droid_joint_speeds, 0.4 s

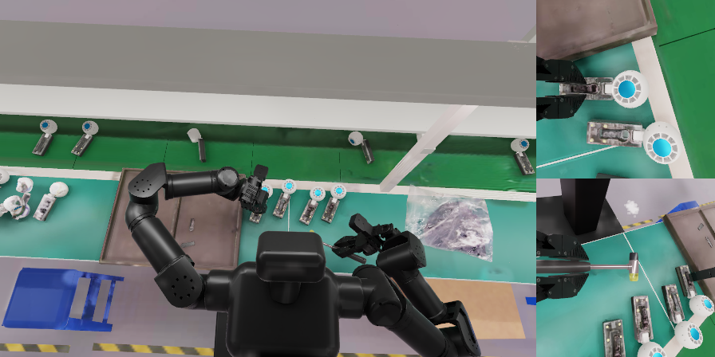R joints 45 -46 -28 -160 -4 69 78, 181 -224 94, -4 53 -85, 88 -38 -28, 22. L joints -92 44 -110 -114 156 32 66, 339 86 52, -1 -2 -100, -32 -95 2, 16. Camera -33 44 1276, 39 0 -92, 3 -100 1

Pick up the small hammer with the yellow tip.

[-0.61, -0.12, 0.39, 0.04, -0.20, 0.60, 0.01, 1.00, 0.02, 0.24, 0.04, -0.04, -0.08, 0.18, -0.29, 1.00]
